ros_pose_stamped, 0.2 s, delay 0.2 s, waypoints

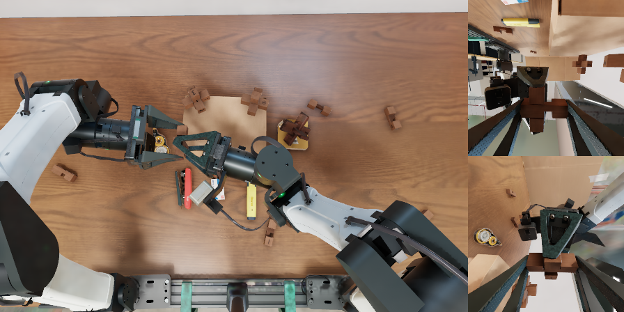R 292 106 198, 31 95 1, 0 -1 100, 65. L 303 115 197, -4 -97 -26, 100 -4 -1, 61. Camera 145 4 705, 25 1 -97, 0 -100 -1
right_pose: {position: {x: 0.2919, y: 0.1057, z: 0.1984}, orientation: {x: 0.109, y: 0.696, z: 0.702, w: 0.110}}
right_gripper: {position: 0.0646}
left_pose: {position: {x: 0.3032, y: 0.1153, z: 0.1970}, orientation: {x: 0.569, y: 0.553, z: -0.441, w: 0.420}}
left_gripper: {position: 0.0607}

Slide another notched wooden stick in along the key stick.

right_pose: {position: {x: 0.2894, y: 0.1046, z: 0.1983}, orientation: {x: 0.106, y: 0.696, z: 0.702, w: 0.108}}
right_gripper: {position: 0.0876}
left_pose: {position: {x: 0.3025, y: 0.1149, z: 0.1974}, orientation: {x: 0.569, y: 0.554, z: -0.437, w: 0.422}}
left_gripper: {position: 0.0203}
